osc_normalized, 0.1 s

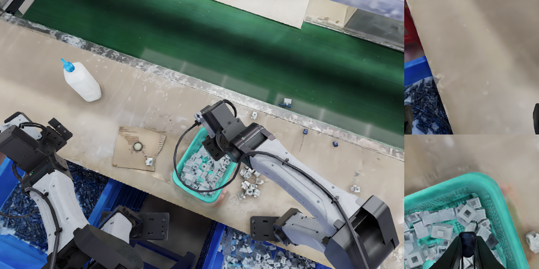R 251 -12 106, 29 26 -92, 65 -76 -1, 12. L 242 483 145, 55 56 -62, 71 -70 -1, 97. Camera 48 20 814, 30 1 -96, 2 -100 0

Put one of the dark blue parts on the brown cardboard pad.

[0.002, 0.092, 0.008, 0.000, -0.001, 0.014, 1.00, -0.023, 0.018, 0.016, -0.012, 0.008, 0.017, -1.00]
